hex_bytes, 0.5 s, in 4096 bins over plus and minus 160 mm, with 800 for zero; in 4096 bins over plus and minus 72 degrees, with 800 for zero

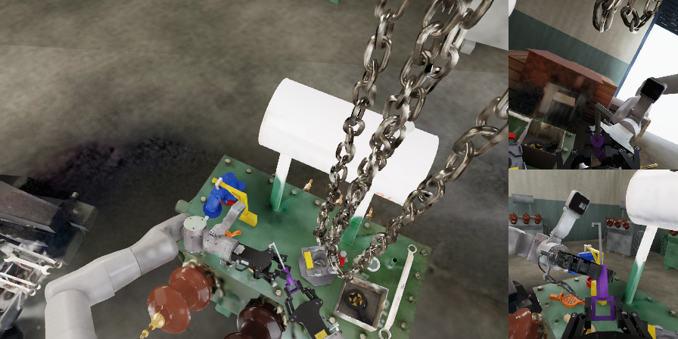R 98 911 205, -48 -7 88, 88 -7 48, 28. L 72 882 242, 90 -14 -42, -43 -45 -78, 15. Camera 1107, 0 86 52, 100 0 0

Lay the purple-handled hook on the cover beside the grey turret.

800800800800800800FFF803804800800800800005
